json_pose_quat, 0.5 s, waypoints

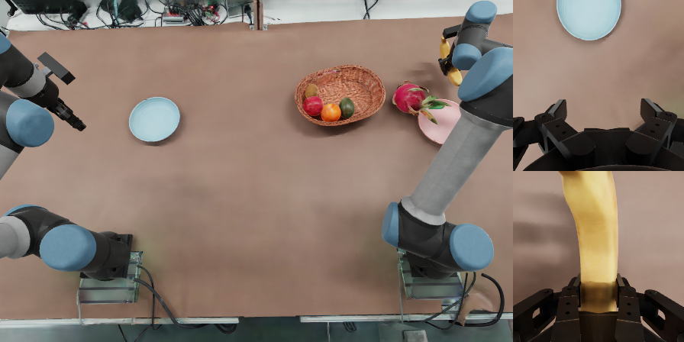R 689 -725 68, 4 -24 -97, 12 -96 25, 32. L 333 530 341, 2 0 -100, -64 -77 -2, 85. Camera -101 4 1053, 36 3 -93, 0 -100 -3
{"right": {"position": [0.689, -0.725, 0.068], "rotation": [0.125, 0.990, 0.065, 0.014], "gripper": 0.032}, "left": {"position": [0.333, 0.530, 0.341], "rotation": [0.004, -0.940, 0.340, -0.012], "gripper": 0.085}}

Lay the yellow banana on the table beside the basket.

{"right": {"position": [0.685, -0.753, 0.055], "rotation": [0.131, 0.989, 0.062, 0.007], "gripper": 0.000}}
